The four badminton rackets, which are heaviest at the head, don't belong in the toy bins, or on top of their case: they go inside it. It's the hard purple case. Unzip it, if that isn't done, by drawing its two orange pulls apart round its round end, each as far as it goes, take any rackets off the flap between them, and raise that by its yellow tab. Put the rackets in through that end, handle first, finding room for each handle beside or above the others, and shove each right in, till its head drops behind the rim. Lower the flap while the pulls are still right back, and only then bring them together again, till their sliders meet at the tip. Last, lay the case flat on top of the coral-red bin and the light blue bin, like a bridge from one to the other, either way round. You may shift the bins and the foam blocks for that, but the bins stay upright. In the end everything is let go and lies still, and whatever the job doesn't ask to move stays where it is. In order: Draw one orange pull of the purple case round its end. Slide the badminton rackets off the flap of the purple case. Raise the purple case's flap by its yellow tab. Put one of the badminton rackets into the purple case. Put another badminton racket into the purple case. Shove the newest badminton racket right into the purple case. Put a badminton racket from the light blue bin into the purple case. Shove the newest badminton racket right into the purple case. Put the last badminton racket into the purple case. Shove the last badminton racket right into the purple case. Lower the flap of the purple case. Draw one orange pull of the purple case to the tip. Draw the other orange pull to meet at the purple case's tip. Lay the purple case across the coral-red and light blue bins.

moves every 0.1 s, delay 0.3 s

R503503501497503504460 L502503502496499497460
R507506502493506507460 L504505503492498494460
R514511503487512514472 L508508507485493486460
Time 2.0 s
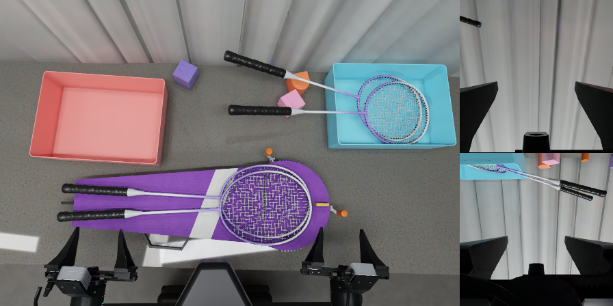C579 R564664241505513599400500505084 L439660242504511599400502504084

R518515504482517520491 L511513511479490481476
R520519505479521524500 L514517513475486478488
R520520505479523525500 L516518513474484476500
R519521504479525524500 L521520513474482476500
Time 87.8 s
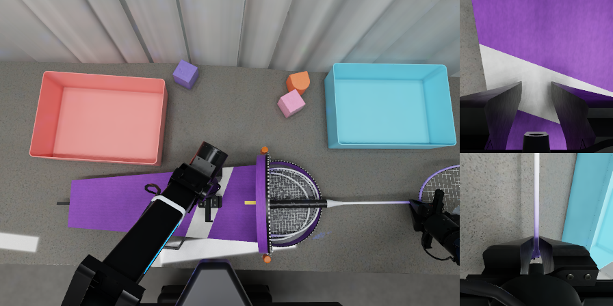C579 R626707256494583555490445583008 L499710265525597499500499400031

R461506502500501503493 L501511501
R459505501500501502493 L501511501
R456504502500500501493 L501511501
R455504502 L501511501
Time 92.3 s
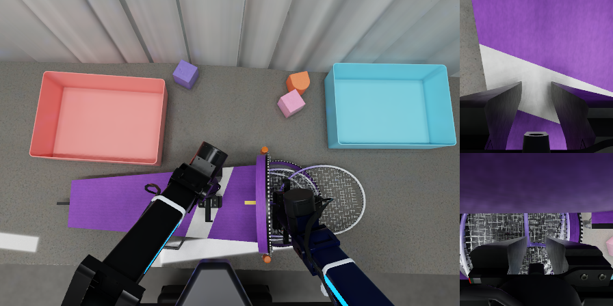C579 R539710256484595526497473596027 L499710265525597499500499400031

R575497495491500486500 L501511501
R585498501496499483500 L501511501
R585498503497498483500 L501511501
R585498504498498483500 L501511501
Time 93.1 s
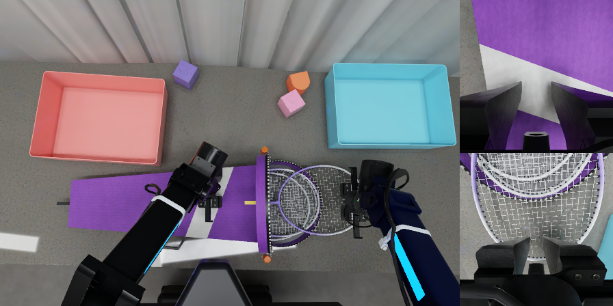C579 R588707256514599502501498600018 L499710265525597499500499400031

R527530502499499495500 L501511501
R501528501 L501511501
R485520499 L501511501
R470509499 L501511501
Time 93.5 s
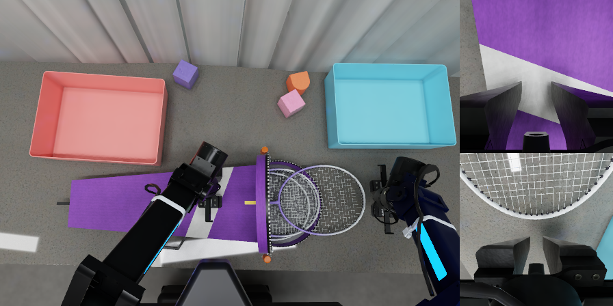C579 R610714258527596501499499600018 L499710265525597499500499400031

R463504499 L501511501
R459500497 L501511501
R458498497 L501511501
R458498495 L501511501
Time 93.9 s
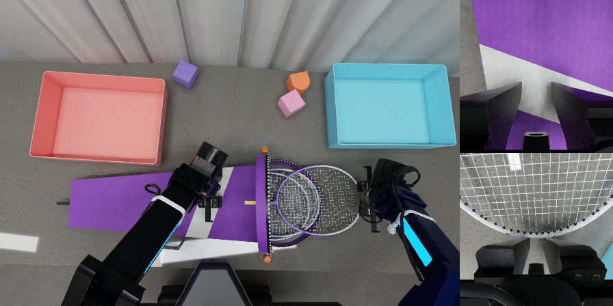C579 R603719258529596501498500600018 L499710265525597499500499400031

R459497494 L501511501
R463496494 L501511501
R467496494 L501511501
R473498494 L501511501
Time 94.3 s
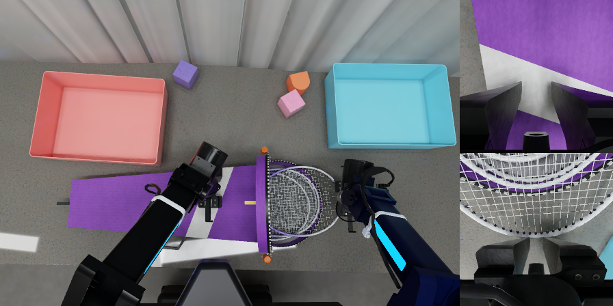C579 R587718258529596502497498600018 L499710265525597499500499400031

R475499493 L501511501
R479500493 L501511501
R483500494 L501511501
R492496495498501507500 L501511501
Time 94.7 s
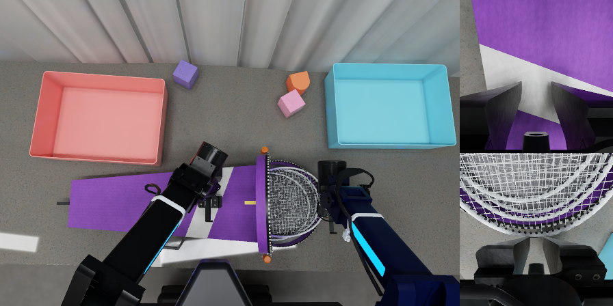C579 R574716257529596503498498600018 L499710265525597499500499400031

R499491495499501512500 L501511501
R505480496499500523500 L501511501
R506473497499498531500 L501511501
R503477497499498527500 L501511501
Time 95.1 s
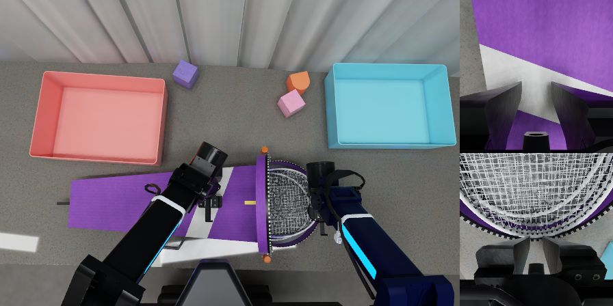C579 R570716256525597502499498600018 L499710265525597499500499400031

R498484495498497520500 L501511501
R495493495498497511500 L501511501
R497497497499499505500 L501511501
R498499498 L501511501
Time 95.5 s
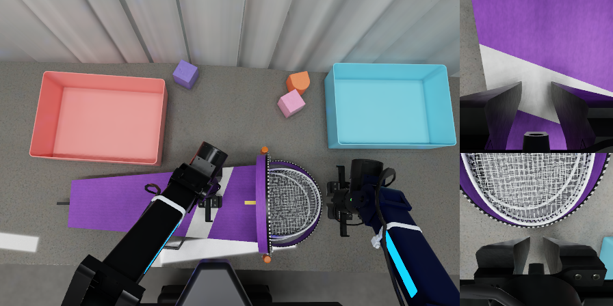C579 R573707256491600502500498600018 L499710265525597499500499400031

R499499498 L501511501
R499499498 L501511501
R499499498 L501511501
R499499498 L501511501
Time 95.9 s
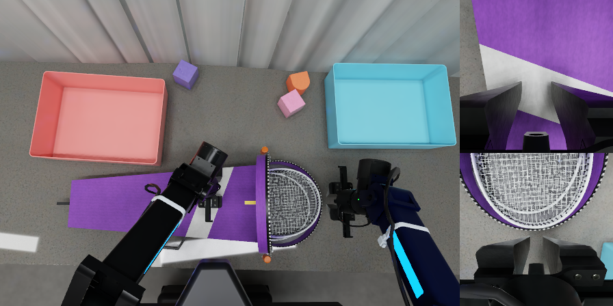C579 R572706256488599502499498600018 L499710265525597499500499400031

L501511501
L501511501
L501511501
L501511501
R495492502500500500481 L501511501
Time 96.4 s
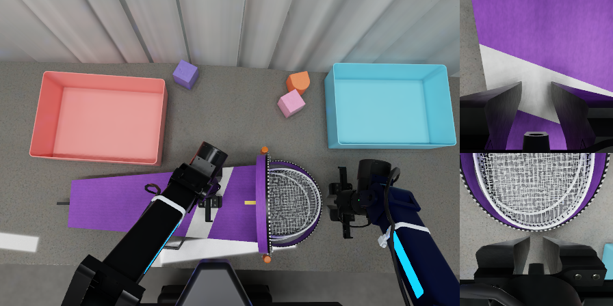C579 R572706255487599501499499600018 L499710265525597499500499400031

R490484504501500500481 L501511501
R477465509503500500494 L501511501
R467451512504500500500 L501511501
R459444513505501500500 L501511501
R456444512505501500500 L501511501
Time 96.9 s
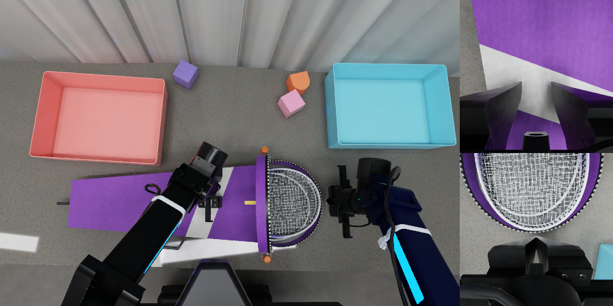C579 R570702256487599502499497600000 L499710265525597499500499400031

R453446511504502500500 L501511501
R452448511505502499500 L501511501
R450453510505502499500 L501511501
R448456509505503499500 L501511501
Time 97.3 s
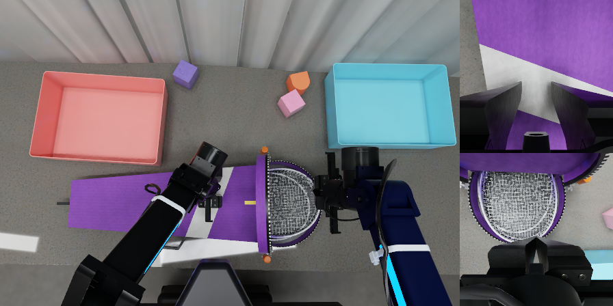C579 R551677263486598512497488599000 L499710265525597499500499400031

R446468507504503499500 L501511501
R444480505503503499500 L501511501
R451498503501503499500 L501511501
R457510502 L501511501
